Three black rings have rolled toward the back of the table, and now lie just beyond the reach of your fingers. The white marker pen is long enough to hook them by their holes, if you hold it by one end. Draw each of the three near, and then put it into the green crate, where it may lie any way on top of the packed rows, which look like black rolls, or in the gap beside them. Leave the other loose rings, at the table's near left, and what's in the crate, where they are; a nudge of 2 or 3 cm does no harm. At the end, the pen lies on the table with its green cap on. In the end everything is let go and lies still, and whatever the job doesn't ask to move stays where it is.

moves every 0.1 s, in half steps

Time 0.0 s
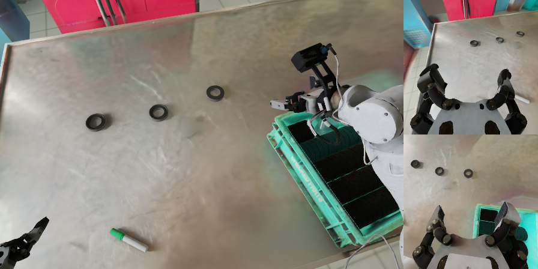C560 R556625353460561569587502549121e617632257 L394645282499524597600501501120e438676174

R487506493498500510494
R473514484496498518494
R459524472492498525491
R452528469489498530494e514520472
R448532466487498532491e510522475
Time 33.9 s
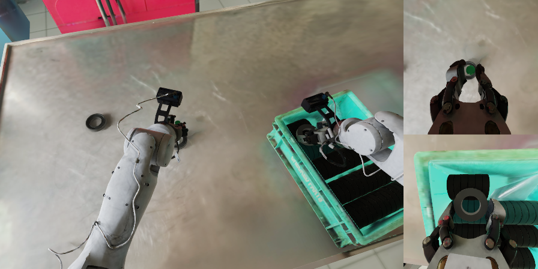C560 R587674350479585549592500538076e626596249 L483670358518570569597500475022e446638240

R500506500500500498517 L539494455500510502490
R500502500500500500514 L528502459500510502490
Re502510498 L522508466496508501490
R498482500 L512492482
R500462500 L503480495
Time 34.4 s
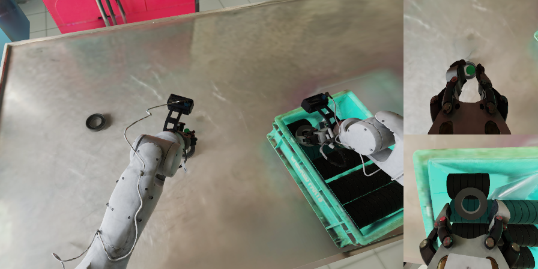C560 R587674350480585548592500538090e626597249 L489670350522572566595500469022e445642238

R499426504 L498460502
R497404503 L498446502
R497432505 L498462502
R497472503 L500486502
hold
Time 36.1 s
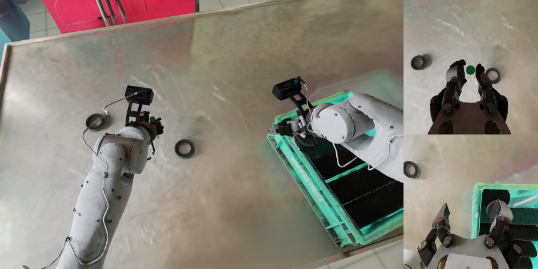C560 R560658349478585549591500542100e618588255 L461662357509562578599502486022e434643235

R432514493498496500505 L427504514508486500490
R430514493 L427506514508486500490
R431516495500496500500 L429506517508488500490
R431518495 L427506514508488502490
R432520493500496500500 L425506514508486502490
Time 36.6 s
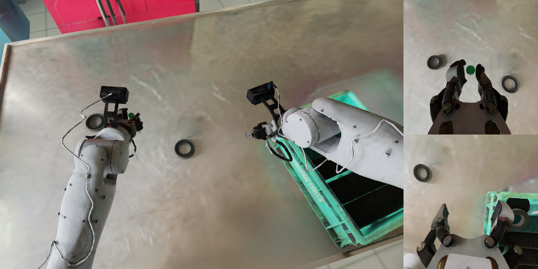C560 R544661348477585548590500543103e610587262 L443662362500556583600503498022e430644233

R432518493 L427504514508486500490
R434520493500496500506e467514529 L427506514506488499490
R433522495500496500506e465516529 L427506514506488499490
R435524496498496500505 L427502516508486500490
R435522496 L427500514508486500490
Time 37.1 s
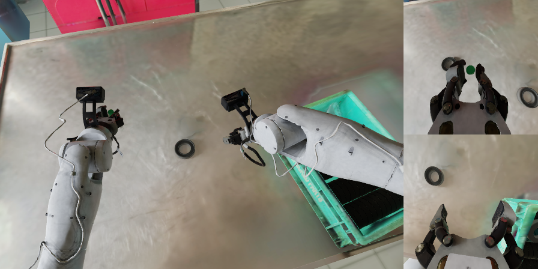C560 R528666346476585547589500546109e601588269 L426663366491549586600502509022e427643233

R435522498500496500500 L427500514508488502490
R435524496 L427500516508488502490
R437526496 L427500514508486500490
R435526496500498500500 L427500514508486500490
R435526496500496500500e458528521 L427502514508488500490
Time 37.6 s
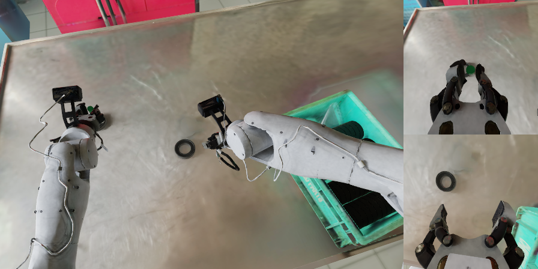C560 R512671346475585547588499548110e589591275 L408663370481543589598501520022e426639235

R435528496e459530519 L429500515508488500490
R438530494498498502500 L457500509504492499490
R436530494 L489500504
R444526496500498502500 L503498503
R452524495 L504498501
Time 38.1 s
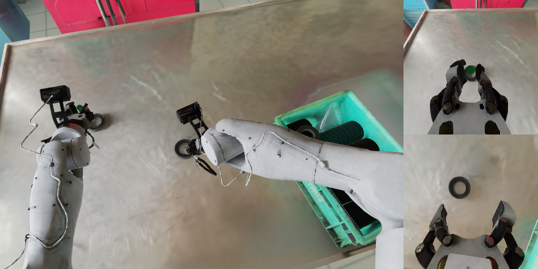C560 R497678345474585546587500550110e578597279 L401663371477540589597500525022e426636236

R462520498500498500500
R478512499
R482510500
R482510500
R478510497
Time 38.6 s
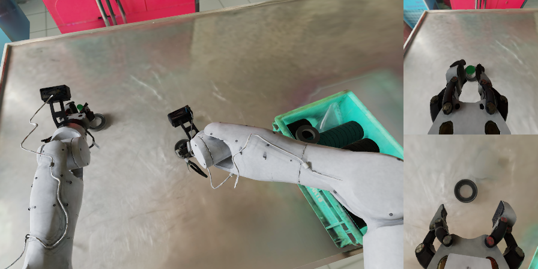C560 R491681344474585546586499550110e573599280 L401663371477540589597500525022e426636236

R482508498
R484508500
R485508501500498502500
R486508499
R488506499
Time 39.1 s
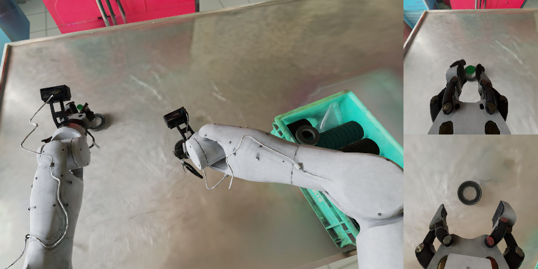C560 R488683344473585545586500551110e570600280 L401663371478540589597500525022e426636236

R490504500
R496502501
hold
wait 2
R492520507
R489540512
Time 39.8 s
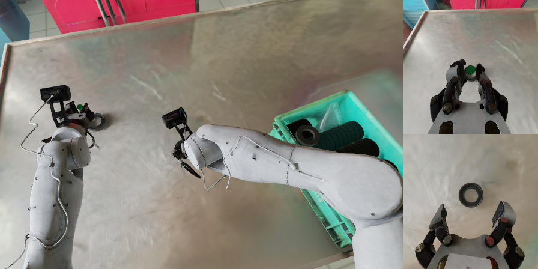C560 R487685345472585546586500551110e568602281 L401663371478540589597500525022e426636236

R489554514
R490556516
R493546515500500498486
R495536511500500498486
R497518505500500500460
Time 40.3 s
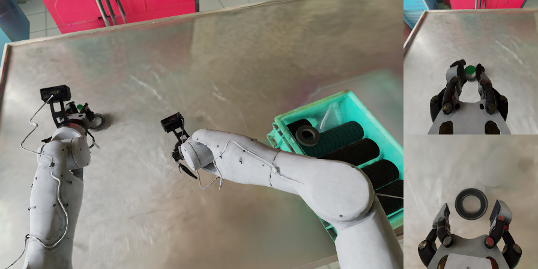C560 R484695348473585546586500551092e562609281 L401663371478540589597500525022e426636236

R500508502500500500460
R500502500500500500460
R500502500500500500460
R500500500500500500460
R500500500500500500460
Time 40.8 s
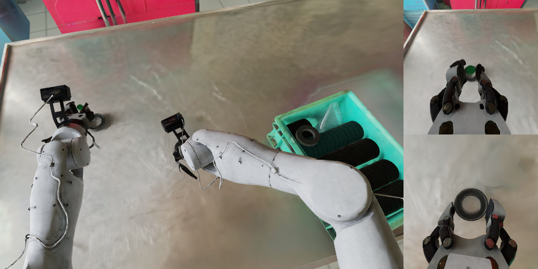C560 R484696349473585546586500551075e562609281 L401663371478540589597500525022e426636236

R500482500
R500464500
R510438500
R523420499
R516444500
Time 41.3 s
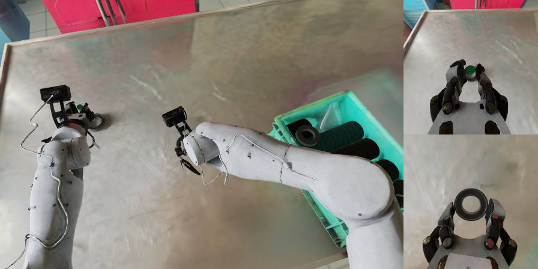C560 R487687348473585545586500551075e566603281 L401663371477540589597500525022e426636236

R504476501e515496499
Re506508501
hold
hold
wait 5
R521484499
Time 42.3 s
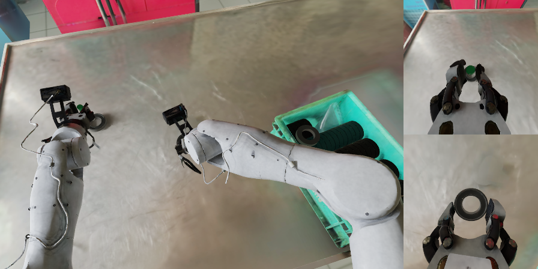C560 R488683348473585545586500551075e569602281 L401663371478540589597500525022e426636236

R542470497
R557458500
R560456497502502498490
R558458497
R558458497500502500490
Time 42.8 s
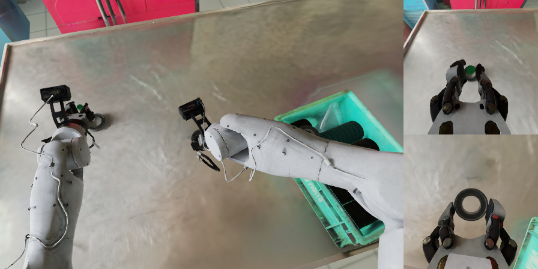C560 R502674346474585546586500550075e582596278 L401663371478540589597500525022e426636236

R560458497
R537474500
R535476498502502500490e536498487
R546474494
R558466497
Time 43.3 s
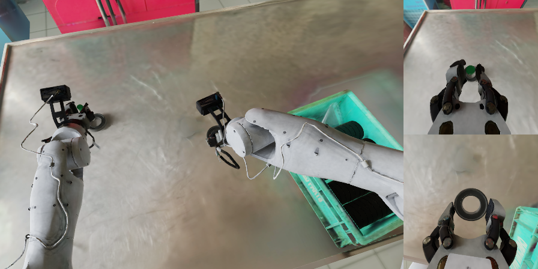C560 R514667345474585546587500549075e593593274 L401663371478540589597500525021e426636236

R558466497500502500490
R562472496
R562474497502502500490
R564480496 L502518498494500499490
R563482494500502500490 L505534497490500498490
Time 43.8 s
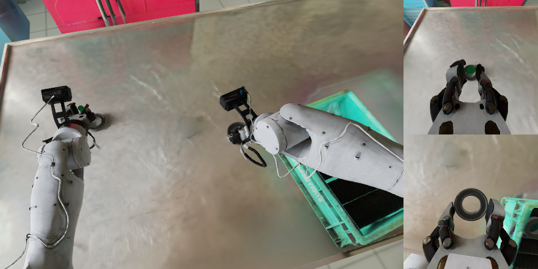C560 R530661344475585547588499547075e606592267 L401665371478542588597500525021e426636237

R565486494500504500490 L503534497494500499490
R565488494e550518468 L500526500
R567494494e549522466 L513516499494504499490
R563498494500502502490 L525506497488506497490
R565500494 L546494498482510496490
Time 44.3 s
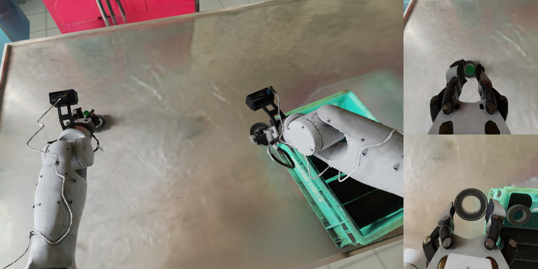C560 R546659342476585547589499546075e617595259 L405671370481550584597500522022e428635238

R567498494500504502490 L562494497478512497490
R567498494 L568492497480514498490
R567500494 L569494495480514498490
R567500494500502500490 L565496492482514498490
R567498494 L568494491486514499490
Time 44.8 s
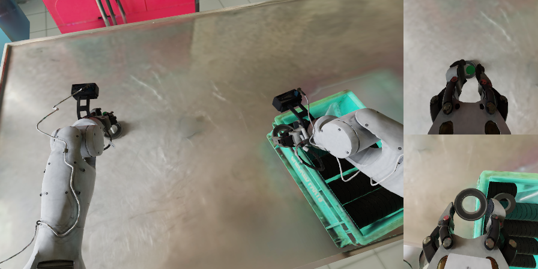C560 R563660341477585547590500544075e626600250 L422671368492565575599500511021e432630241

R565498494502504500490 L566496490486512499490
R565498494 L568496491486512499490
R565500494 L568496491486512499490
R565498494500504500490 L564498490486512499490
R569498495 L564498488488512499490
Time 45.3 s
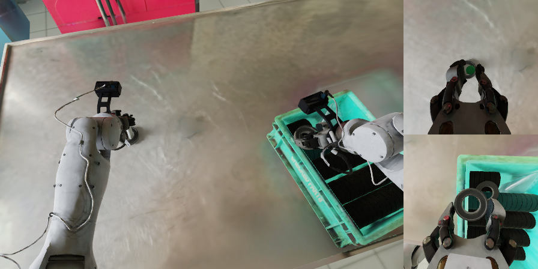C560 R580660339478585548591499542075e632606241 L438671364500575566600500500021e437627243

R566498496 L565496486490512500490
R568500497 L565498484494512501490
R568498497502504502490 L565496484496512501490
R566508496 L566502480496512501490
R564516498500504500490 L566502478496512501490
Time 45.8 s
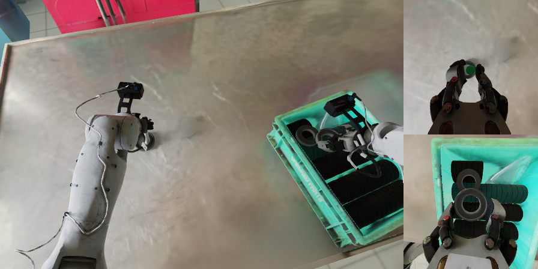C560 R596661338479585549591500541075e635612233 L455671360506579561600500490021e441629243

R552534497 L564502477498512502490
R541548499 L562500477498512502490
R526560495 L564502477498512500490
R513560497 L564500477498512500490
R505544497 L564502477498512502490
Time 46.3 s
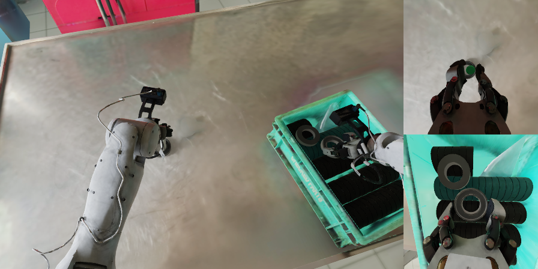C560 R603672337479585549592500540075e636614231 L470671354512580559598500480021e444634242

R505530497 L564502477498512502490
R502514500500502500518 L565502476498512500490
R500506500500502500518 L565500476498510500490
R500502500500500500515 L553502481498508502490
L544500485498508502490
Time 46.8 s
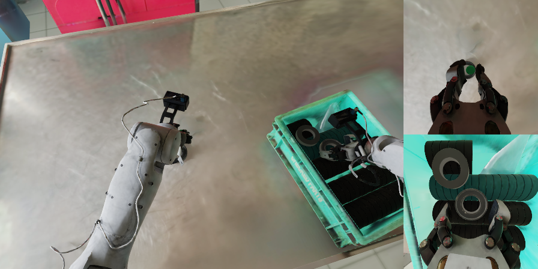C560 R604675337480585549592500539091e636614231 L485671349516581556596500472021e448635242

R500482500 L522488493
R500462500 L509476498
R497426503 L502458500e483476511
R497406503 L500446502e481470512
R497434505 L490462506
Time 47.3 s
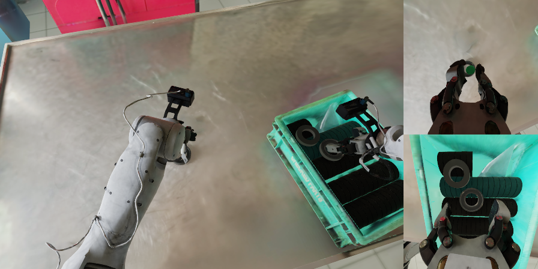C560 R604661337480585548592500539091e636614231 L488663348517582555595500470021e447632243

R497474505 L493484505
L496500501
L496500501
L496500501
L496500501
L496500501
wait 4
L490504488494494499490
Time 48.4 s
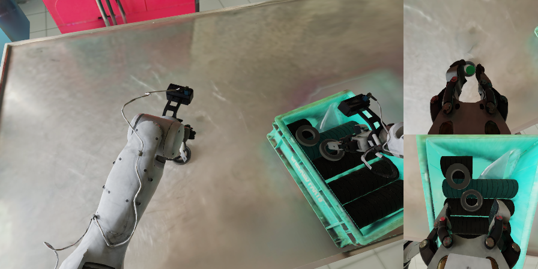C560 R603660337480585549592500539091e636613231 L487662347516582555596500471021e446631243

L481510475487488495490
R485492501 L469516462479482493490
R471484500 L463520455475478492490
R449476501500496500500 L461520452473476492490e466496498
R438474503 L462520451473476492490e455488498
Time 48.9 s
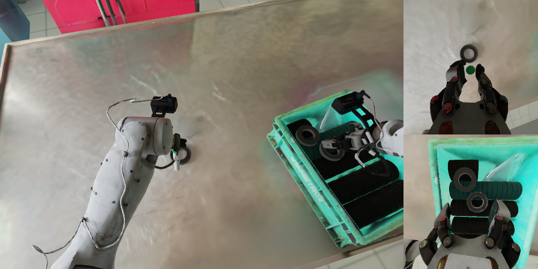C560 R596657337479585548592500539091e635611233 L479667337514591539599489491021e441631243

R432480503502496498505 L455518455475478494490
R430486501502494498505 L459518454475478494490
R428494500500494500505 L451518454474476498490
R428500500 L448516456476476499490
R431506499500496500500 L450518456476478497490
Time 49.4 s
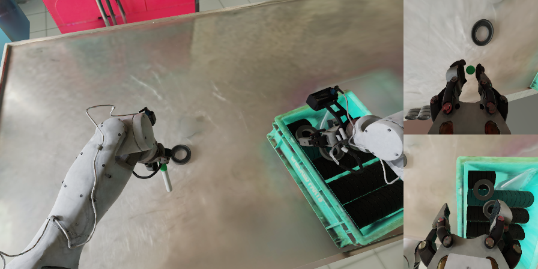C560 R579654338478585548591500541098e632605240 L469672324515597519597482516021e427622242

R429510498 L453520453474478496490
R431514499500496500500 L453520453472476496490
R429514498498494498500 L453518455474476496490
R433518499498496498506 L453518455474476496490
R431518499500496500506e475494538 L453520453472476496490
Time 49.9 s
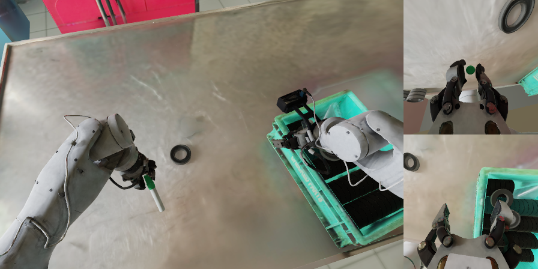C560 R561656338477585548590500544101e627600248 L460677311520598497590483540021e418615240

R431522499500496500506e473498537 L453520453472476496490
R431522499500494500500 L451520452474476496490
R431524499 L453520453474476496490
R432524501 L455520453473476494490
R432524501500496500500 L455522453472476496490
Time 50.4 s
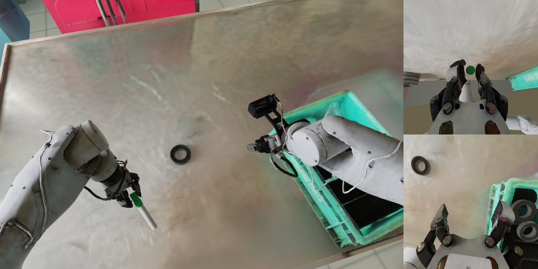C560 R546661338476585547589500546105e620598257 L451681299529594480579488560021e412610237

R434524500 L451524454474476496490
R434526500500496500505 L456532457476480497490
R434526502500496500505 L459542462478482497490
R436526502 L473550475486488499490
R434526502500496500500 L487556485492494500490
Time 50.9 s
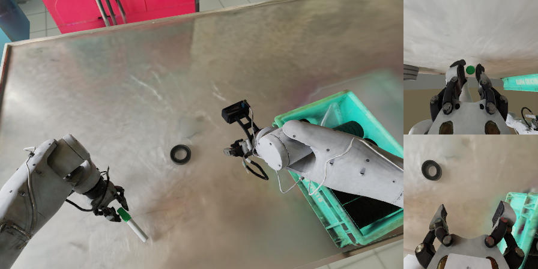C560 R527667338474585547587500549110e608598267 L441690290537587468566499575021e411609236

R434528502e453520535 L500546490
R434528502e452524532 L503532497e514504509
R434530500498496500500 L504516501500500500522e512490509
R433528499 L496508499501502504522
R434526504 L498502500500502502518
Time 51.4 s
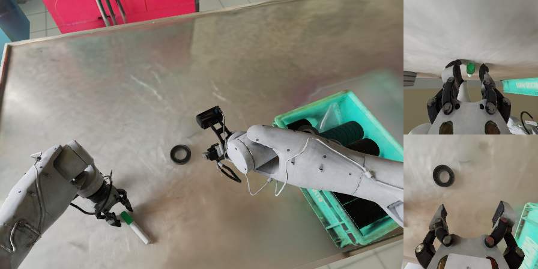C560 R511674338473585546586500551110e596601275 L441696289537587467566500575040e413610237

R432528501500496500500
R434528502 L502482500
R434526502 L502462498e498454502
R440522501500498502500 L498440502507500506513e482426490
R449518501 L487436501513502517513
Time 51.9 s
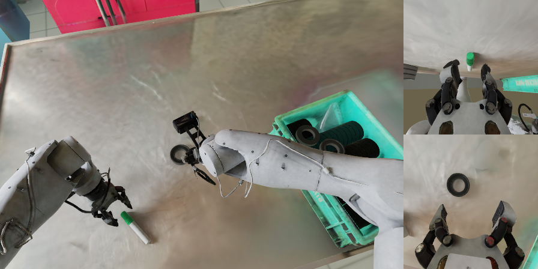C560 R495680338472585545585500553110e582605279 L441688289535589470566500575050e411602237

R459514501 L498436500513502515508
R475508503500498500500 L504460499507502506500
R479508501 L504468499505502503513
R479508503e483516502 L500470500507500508513e502454490
R478508499e483516502 L502466502508500508508e506448491
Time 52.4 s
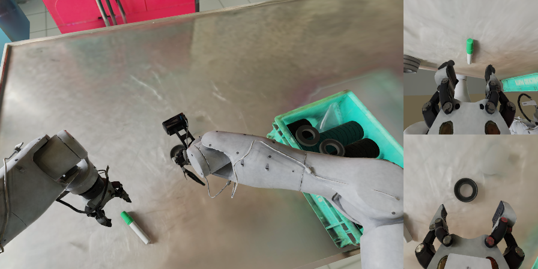C560 R488682338472585545584499554110e576607281 L441678289528593476566499576066e408591233

R484506500 L494474501506502510500
R487506501 L498480498503502505500
R489504502 L498484500503500505500
R489504502 L500486500e511468496
R489504502500498500500 L502484500503500503500e517462498
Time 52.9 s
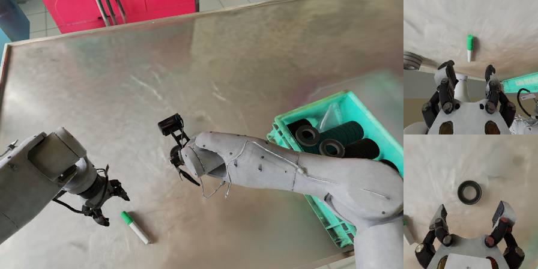C560 R485682339472585544584500554110e573608281 L441673289525595479566499575066e409584231

R490504500 L494484501505502507500
R492504500 L498488500503502505500
R496504501 L502494500
Le508488502
Le508490502
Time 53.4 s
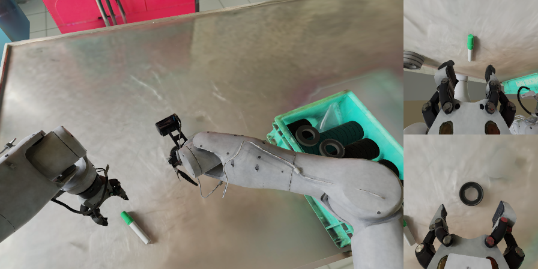C560 R484683339472585544584499555110e571608281 L441671289522596481566500575066e410580231

hold
hold
hold
hold
hold
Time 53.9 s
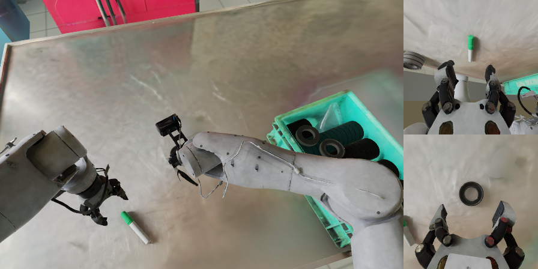C560 R484683339472585544584500555110e571609281 L441671289522596481566500575066e411580231

hold
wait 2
R497520505
R493540513
R490554516
R490556516
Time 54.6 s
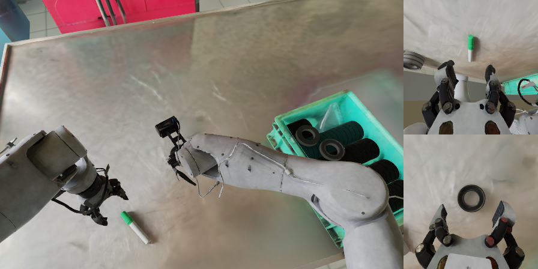C560 R482690341471585544583500555110e568613281 L441671289522596481566500575066e411580231

R493546513500502500486
R495534511500502500486
R497518505502500500460
R500506502502500500460
R502502500500500500460
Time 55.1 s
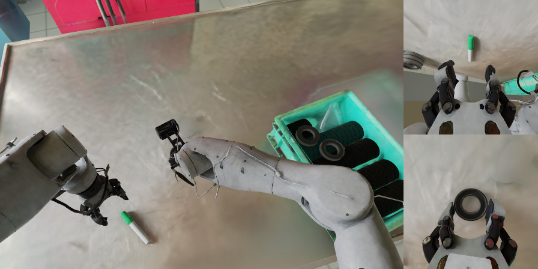C560 R481696343471585545584500555075e565616281 L441671289522596481566500575066e411580231

R500502500500500500460
R500502500500500500460
R500502500500500500460
R500482500
R500464498
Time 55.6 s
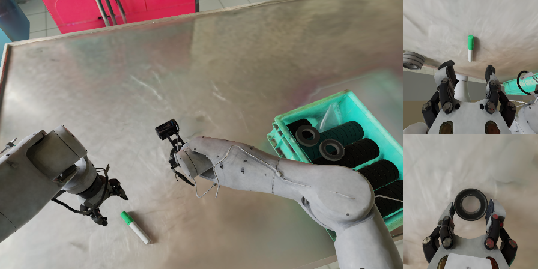C560 R481695343471585544584500555075e565616281 L441671289522596481566500575066e411580231

R512436501
R522420501
R518442504
R503474503
R498496500
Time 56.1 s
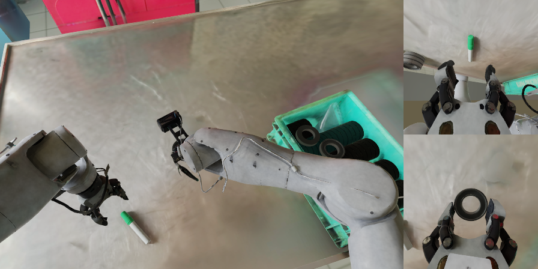C560 R484684343471585545584500555075e571609281 L441671289522596481566500575066e411580231

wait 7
R522484501
R545468502
R571450504500504500490
R582444502
R579448503
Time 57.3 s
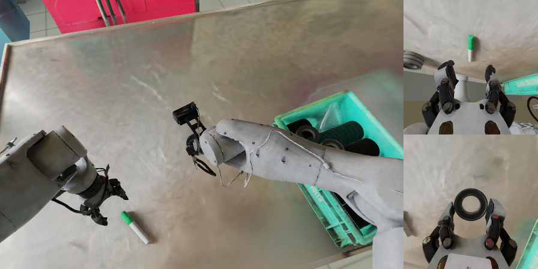C560 R498674343472585545585500553075e583604279 L441671289522596481566500575066e411580231

R569456503502502500490
R563462502
R561466501
R561470501500502500490
R564472500
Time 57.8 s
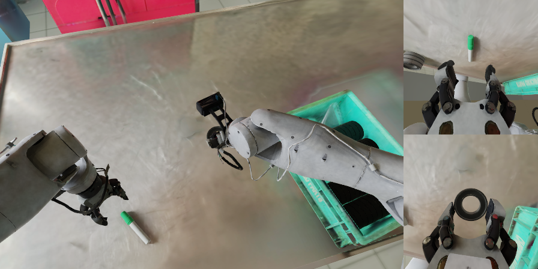C560 R514665343473585545586500551075e597599274 L441671289522596481566500575066e411580231

R564474500500502500490e550504476
R565476502e549508474
R564482500500502500490
R566486500
R567490501502502500490
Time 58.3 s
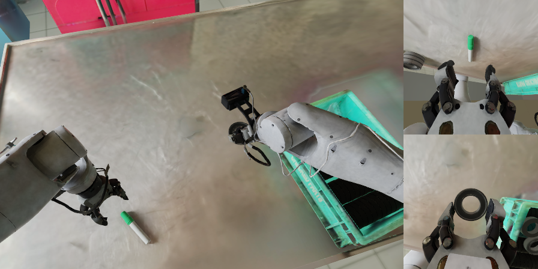C560 R531660344474585546587500550075e609600267 L441671289522596481566500575066e411580231

R569494501
R570500499500504500490
R567500501
R567502501
R569502501500502500490
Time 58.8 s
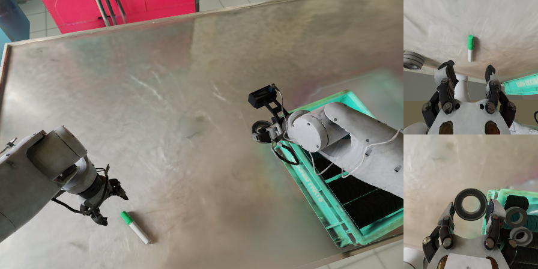C560 R548659344474585547588500548075e619602259 L441671289522596481566500575066e411580231

R570502499
R570502499500504500490
R569502501
R567502501
R571500502500504500490
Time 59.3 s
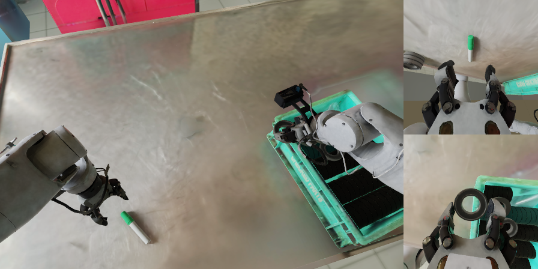C560 R565659345475585547589500546075e626604251 L441671289522596481566500575066e411580231

R571500502
R571502504
R571502504500504500490
R573502502
R571502502500504500490
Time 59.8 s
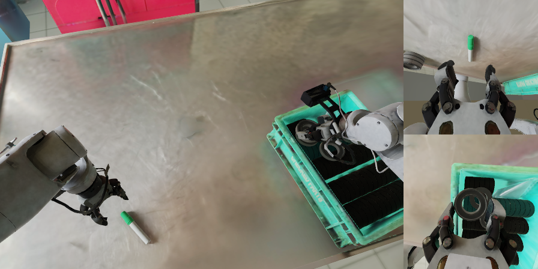C560 R582659345476585548590500544075e630607244 L441671289522596481566500575066e411580231

R571502502
R571502502500504498490
R571500502
R569500501
R571500504500504500490
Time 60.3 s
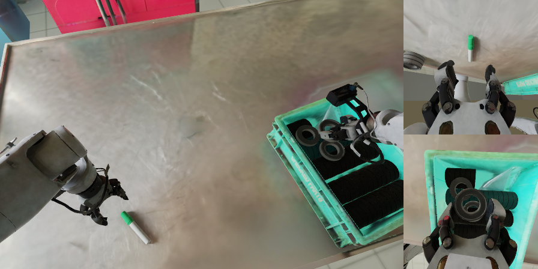C560 R600659345478585548590500543075e633609239 L441671289522596481566500575066e411580231

R571500502
R571500502500504500490
R571500502
R569510503500504500490
R569518503
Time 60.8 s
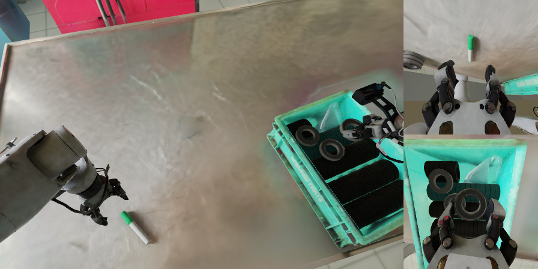C560 R617660346479585549591500540075e634610237 L441671289522596481566500575066e411580231

R555538500
R546556498498504500490
R528564496
R515564495
R503548497
